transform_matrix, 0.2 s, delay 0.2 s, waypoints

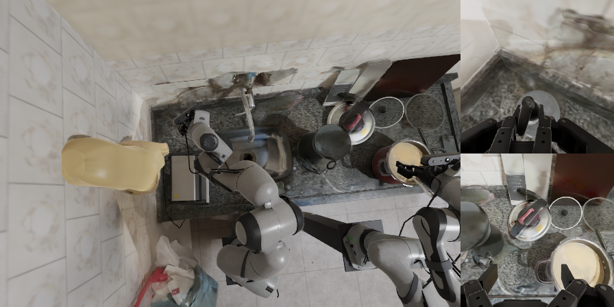R 348 -362 416, 49 -3 -87, -1 -100 3, 88. L 661 500 191, 49 30 -82, 51 -86 -2, 26. Camera 311 334 1440, 14 -1 -99, -11 -99 0
right matrix: 0.870 -0.006 0.493 0.348 0.012 -0.999 -0.033 -0.362 0.492 0.035 -0.870 0.416; gripper: 0.088
left matrix: 0.713 0.507 0.485 0.661 0.408 -0.862 0.300 0.500 0.571 -0.016 -0.821 0.191; gripper: 0.026

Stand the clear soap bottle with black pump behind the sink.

left matrix: 0.807 0.066 0.587 0.692 0.051 -0.998 0.041 0.440 0.589 -0.003 -0.808 0.209; gripper: 0.000
